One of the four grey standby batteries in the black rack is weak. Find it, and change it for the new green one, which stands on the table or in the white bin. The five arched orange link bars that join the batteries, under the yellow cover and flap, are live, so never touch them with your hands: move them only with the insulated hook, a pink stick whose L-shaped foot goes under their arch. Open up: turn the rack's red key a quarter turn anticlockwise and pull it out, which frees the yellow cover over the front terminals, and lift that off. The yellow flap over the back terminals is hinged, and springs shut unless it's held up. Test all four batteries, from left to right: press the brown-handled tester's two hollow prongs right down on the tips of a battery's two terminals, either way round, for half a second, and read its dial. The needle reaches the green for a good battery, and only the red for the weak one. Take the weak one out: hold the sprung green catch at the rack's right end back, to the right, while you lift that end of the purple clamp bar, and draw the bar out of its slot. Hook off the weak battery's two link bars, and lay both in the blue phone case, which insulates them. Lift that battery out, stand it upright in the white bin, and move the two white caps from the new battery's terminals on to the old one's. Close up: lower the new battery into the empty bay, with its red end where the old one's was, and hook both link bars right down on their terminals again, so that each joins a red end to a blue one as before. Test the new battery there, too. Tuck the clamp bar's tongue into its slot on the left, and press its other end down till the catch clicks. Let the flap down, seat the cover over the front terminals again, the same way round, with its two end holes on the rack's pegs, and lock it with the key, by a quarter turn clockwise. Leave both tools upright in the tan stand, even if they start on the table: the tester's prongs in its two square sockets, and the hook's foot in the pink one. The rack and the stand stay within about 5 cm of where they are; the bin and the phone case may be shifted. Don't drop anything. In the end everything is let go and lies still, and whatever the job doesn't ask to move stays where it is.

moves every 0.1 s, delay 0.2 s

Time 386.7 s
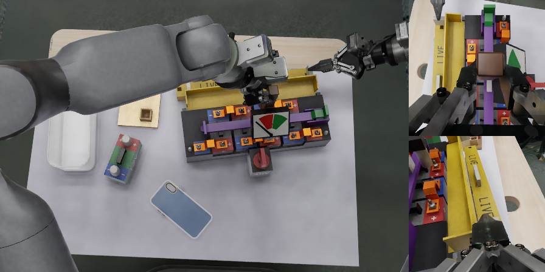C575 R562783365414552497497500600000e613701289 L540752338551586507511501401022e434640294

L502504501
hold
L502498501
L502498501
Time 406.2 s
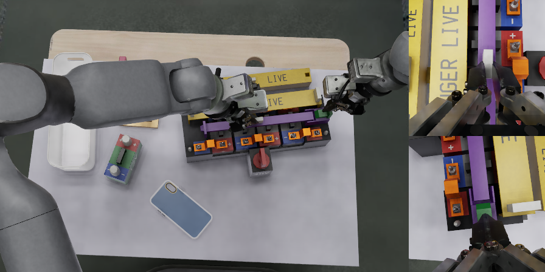C575 R569780338465594496488500599000e628658273 L534783334551586507511501401009e428664302

R503501500 L498494499500500494492
R503501500 L499497499500500497492
R503501500
R503501500
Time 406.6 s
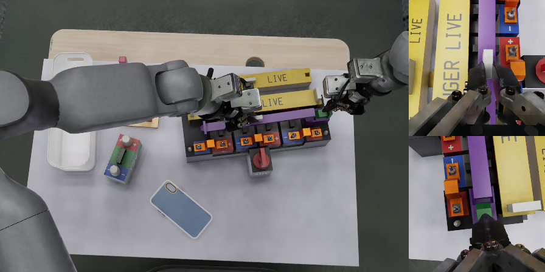C575 R569780338465594496488500599000e628658273 L534780334558581508512501401009e423665300

R503501500
R503501500
R503501500
R503501500
R503501500
R503495500
R502490500
R499486502500501502500
R494485503499500505500
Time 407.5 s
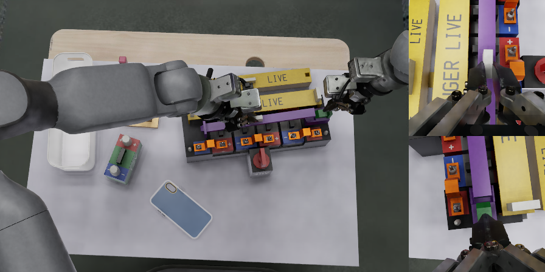C575 R570779339466594496488500599000e628658273 L534780334558581508512501401009e423665300

R490490507499500508500 L503501500
R485496510500500511500 L506500500
R489509505499500508500 L510499501
R493518502499500505500 L513498502
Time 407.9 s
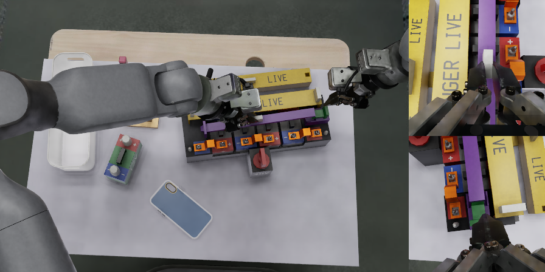C575 R568775340459591495488500599000e629658272 L534781333558581508512501401009e423665300

R494517500 L512497502
R494513500 L510497502
R496506500 L507497502
R497503499 L505498502
